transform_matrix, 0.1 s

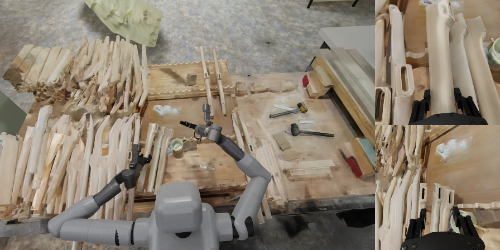R 558 -32 249, 63 53 -57, 6 -76 -65, 47. L 443 218 87, 78 -18 -60, -15 -98 10, 43. Camera -95 -15 1206, 56 -3 -83, -5 -100 0
right matrix: 0.777 0.057 0.627 0.558 -0.374 -0.759 0.533 -0.032 0.506 -0.649 -0.568 0.249; gripper: 0.047
left matrix: 0.609 -0.147 0.779 0.443 -0.011 -0.984 -0.177 0.218 0.793 0.099 -0.601 0.087; gripper: 0.043

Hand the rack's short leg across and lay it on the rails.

right matrix: 0.776 0.081 0.625 0.559 -0.354 -0.764 0.539 -0.058 0.522 -0.640 -0.564 0.246; gripper: 0.048
left matrix: 0.616 -0.147 0.774 0.430 -0.013 -0.984 -0.177 0.223 0.787 0.099 -0.609 0.067; gripper: 0.000
